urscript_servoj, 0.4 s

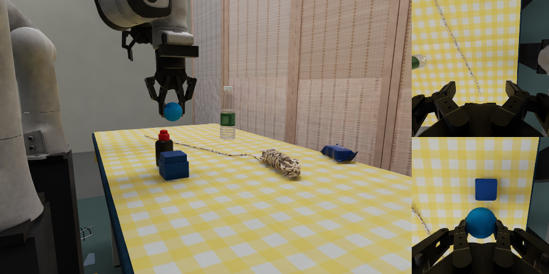R joints 14 -13 13 -155 5 141 65, 356 -71 163, -1 0 -100, -100 -6 1, 38. L joints 1 -41 0 -152 1 114 45, 342 257 323, 5 2 -100, -100 -1 -5, 85. Camera 180 -780 227, 35 92 -19, 93 -36 -1
servoj([0.2483, -0.2314, 0.2290, -2.6973, 0.0840, 2.4633, 1.1301]) # right
rq_move(141) # right
servoj([0.0125, -0.7208, 0.0014, -2.6557, 0.0178, 1.9837, 0.7795]) # left
rq_move(0) # left

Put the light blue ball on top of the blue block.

servoj([0.2002, -0.1589, 0.1677, -2.8299, 0.0608, 2.6720, 1.0343]) # right
rq_move(254) # right
